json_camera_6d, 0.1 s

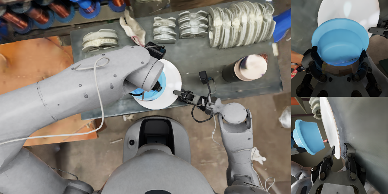R 142 -20 687, -78 -36 51, 48 18 86, 26. L 3 -61 594, 7 2 100, 87 49 -7, 116. Camera 836, -8 -1 -100
{"right": {"position": [0.142, -0.020, 0.687], "rotation": [0.400, -0.916, -0.027, 0.478, 0.184, 0.859], "gripper": 0.026}, "left": {"position": [0.003, -0.061, 0.594], "rotation": [0.487, -0.873, -0.020, 0.870, 0.487, -0.073], "gripper": 0.116}}

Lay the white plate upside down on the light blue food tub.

{"right": {"position": [0.138, -0.022, 0.686], "rotation": [0.402, -0.915, -0.029, 0.473, 0.180, 0.862], "gripper": 0.026}, "left": {"position": [-0.012, -0.060, 0.593], "rotation": [0.449, -0.894, -0.021, 0.890, 0.449, -0.081], "gripper": 0.075}}
